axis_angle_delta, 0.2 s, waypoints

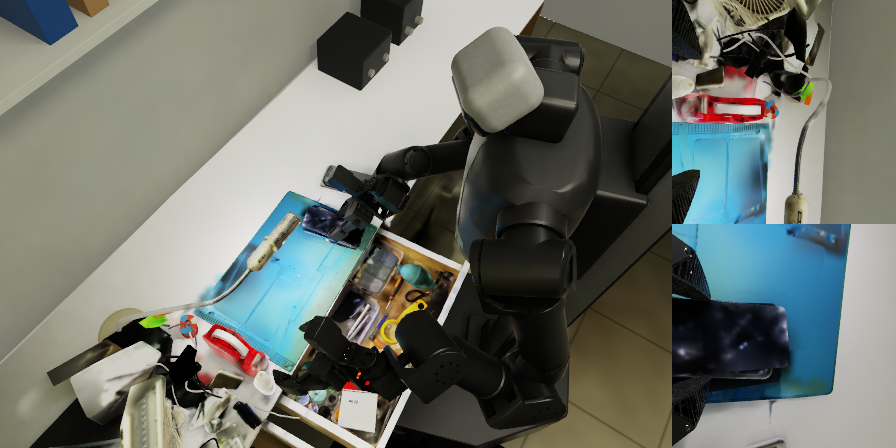R 380 -72 42, 53 -7 -84, -13 -99 1, 66. L 371 349 240, 79 -19 -59, -24 -97 -2, 92. Camera 189 646 1261, 13 -50 -85, -97 -25 0

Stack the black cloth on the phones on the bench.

right position: -0.1 0.0 0.8; rotation: -0.87 0.00 0.50 0.1; gripper: 5.1
